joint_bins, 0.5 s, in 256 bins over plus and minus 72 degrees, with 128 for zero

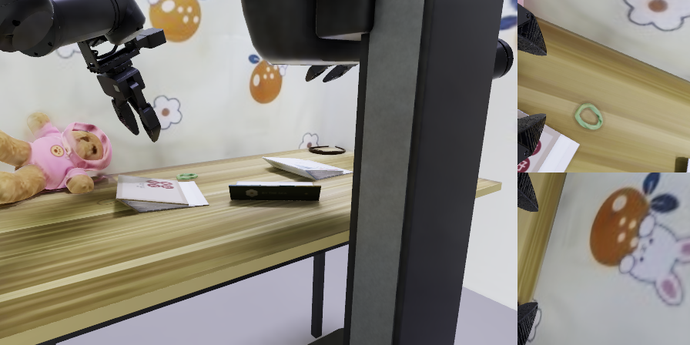R joints 18 -6 -27 -152 18 70 60, 381 -323 226, 78 25 -57, 29 -96 -3, 92. L joints -4 48 -24 -134 -19 62 -63, 381 184 110, 27 -38 -89, -94 -31 -15, 64. Camera -481 440 240, 81 -53 -24, -55 -83 0

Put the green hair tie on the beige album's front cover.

128 128 128 128 128 128 128 255 81 120 76 152 109 117 97 164
